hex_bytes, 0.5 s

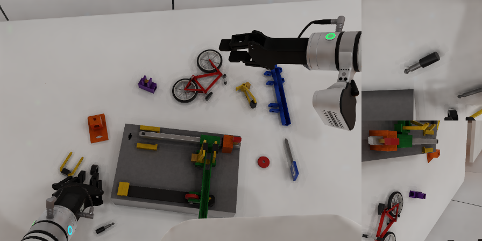R 89 570 400, -81 48 34, -51 -86 0, 32. L -173 720 218, 10 71 70, -99 -1 15, 19. Camera 753, 0 91 43, 100 0 0

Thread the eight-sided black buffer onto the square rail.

8008008008008008007998018058AA8077F97F2C4A
